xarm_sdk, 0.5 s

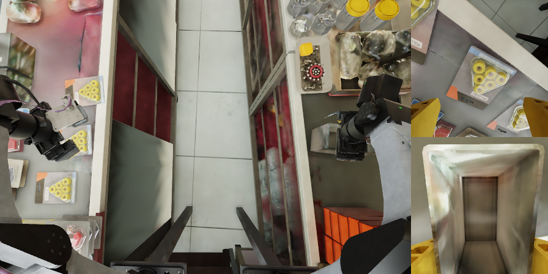R 388 -362 37, -6 -26 -96, -99 11 3, 72. L 389 404 84, 2 2 -100, -80 -59 -3, 87. Camera 306 -2 697, 13 4 -99, 1 -100 -4
right.set_servo_cartesian([388.2, -362.2, 37.1, 178.3, -15.5, -95.8])
right.set_gripper_position(659)
left.set_servo_cartesian([389.4, 403.8, 83.6, -178.4, -0.1, -53.6])
left.set_gripper_position(794)

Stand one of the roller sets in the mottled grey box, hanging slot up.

right.set_servo_cartesian([389.0, -364.2, 32.1, 178.8, -15.4, -95.9])
right.set_gripper_position(534)
left.set_servo_cartesian([381.7, 402.2, 78.0, -181.2, 0.0, -54.3])
left.set_gripper_position(787)
